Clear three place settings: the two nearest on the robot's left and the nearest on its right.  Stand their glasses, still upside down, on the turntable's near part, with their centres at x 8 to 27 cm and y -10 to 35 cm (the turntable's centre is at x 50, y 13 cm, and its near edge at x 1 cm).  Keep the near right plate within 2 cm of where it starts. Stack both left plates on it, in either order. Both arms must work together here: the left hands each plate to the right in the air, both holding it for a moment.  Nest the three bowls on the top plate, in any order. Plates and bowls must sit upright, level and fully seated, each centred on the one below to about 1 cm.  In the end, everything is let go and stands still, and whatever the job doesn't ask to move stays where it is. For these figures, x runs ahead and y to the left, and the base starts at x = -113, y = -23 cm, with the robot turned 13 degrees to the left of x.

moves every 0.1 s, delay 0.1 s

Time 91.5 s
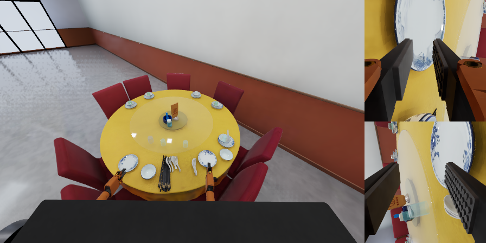C543 R553711353516534593494594467043e567647213 L389727348503549587501413549020e400649208 E500543

L494504490503500500500e507499496
L496501494e503500497
L498501497e501500499
hold
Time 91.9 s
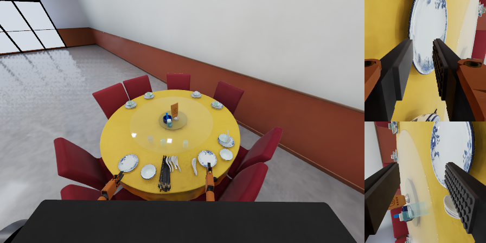C543 R553711353516534593494594467043e567647213 L388728345503547588501412547020e402649207 E500543

hold
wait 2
L500502501
L500503502
L500504502
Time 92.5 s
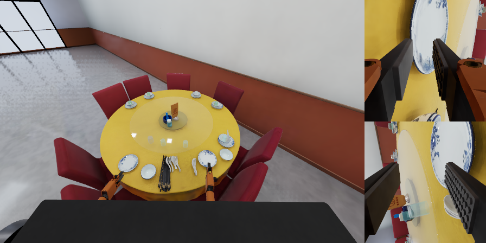C543 R553711353516534593494594467043e567647213 L388729345503547588501412547020e403649207 E500543

L500504502
L500504502
L501503502
L501504502
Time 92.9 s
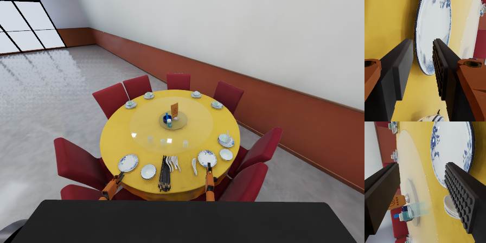C543 R553711353516534593494594467043e567647213 L388731345503547588501412547020e403649209 E500543

L500504502
L500504502
L500503502
L500502502
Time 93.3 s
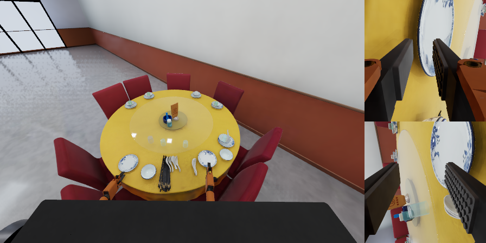C543 R553711353516534593494594467043e567647213 L388733346503547588501412547020e404650211 E500543

L500503502
L501504502
L501504502
L500504502
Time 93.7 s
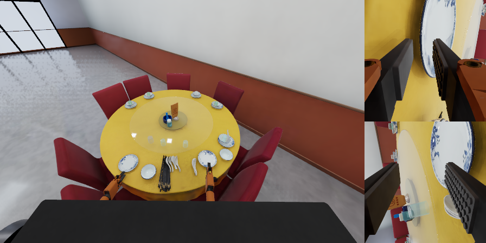C543 R553711353516534593494594467043e567647213 L388734347503547588501412547020e405650212 E500543

L500504502
L500504502
L500504502
L501504502
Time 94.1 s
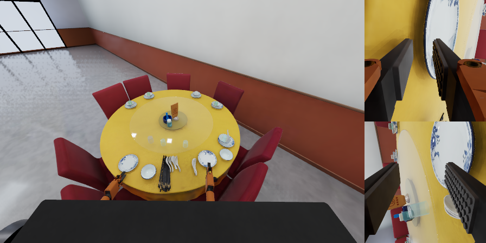C543 R553711353516534593494594467043e567647213 L388736348503547588501412547020e406651214 E500543

L501503502
L500502501
L499502500
L500503500
